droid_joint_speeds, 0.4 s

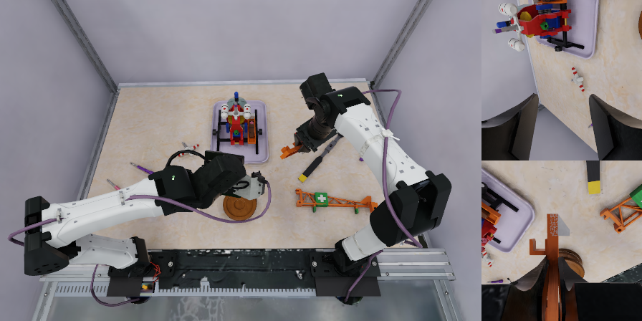R joints 20 90 87 -71 6 75, 305 -179 193, 28 -1 -96, -80 -56 -23, 11. L joints -67 76 67 -41 -33 47, 230 56 224, 71 -29 -64, -66 7 -75, 59. Camera -114 -18 855, 49 2 -87, 0 -100 -2

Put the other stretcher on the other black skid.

[0.17, 0.13, 0.24, -0.11, -0.02, 0.00, 1.00, -0.31, 0.35, 0.23, 0.08, -0.29, 0.50, 0.32]
